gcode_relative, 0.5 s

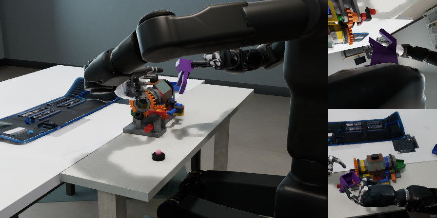R 335 122 221, 62 74 -26, -67 67 31, 51, tips -34 80 169, -36 149 179, -33 94 115, -52 95 113, -70 99 108. L 397 199 202, -60 -78 16, 67 -60 -44, 62, tips 3 81 166, 5 160 179, 14 99 111, 32 102 111, 50 107 111. Camera -226 1169 466, 50 -81 -30, -85 -53 0

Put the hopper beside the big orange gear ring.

T1 G91 G1 X61.7 Y68.0 Z-14.2 A-13.5 B-1.5 C-15.6 S2.5
T2 G91 G1 X57.7 Y101.1 Z-34.2 A22.8 B-24.9 C4.2 S39.4
T2 M100 (thumb) 0.3 4.2 -0.7
T2 M100 (index) 0.5 -11.2 -0.4
